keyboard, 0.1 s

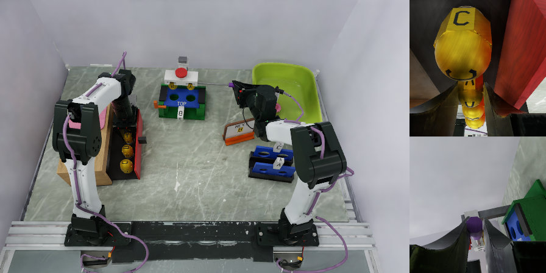R 145 766 679, -20 21 96, -1 98 -22, 16. L -253 891 520, -1 100 -6, 100 1 6, 30. Camera 946, 3 86 51, 100 -4 0

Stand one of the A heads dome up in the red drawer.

R> x7 L> a1 r5 w1 z14
